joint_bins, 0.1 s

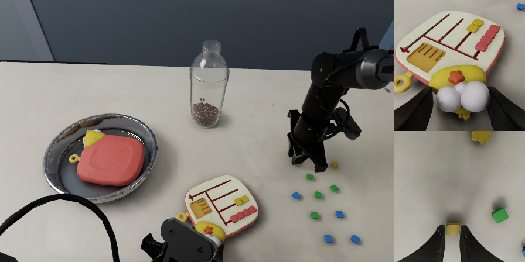R joints 13 124 -83 2 61 90, 387 -240 18, -1 0 -100, -99 -13 1, 12. L joints -82 121 -35 -63 -52 8, 178 -24 23, 74 -42 -52, -49 -87 1, 54. Camera 0 7 509, 68 -2 -73, 3 -100 4

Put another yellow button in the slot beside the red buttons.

133 125 129 129 127 129 0 128 128 128 128 128 128 34
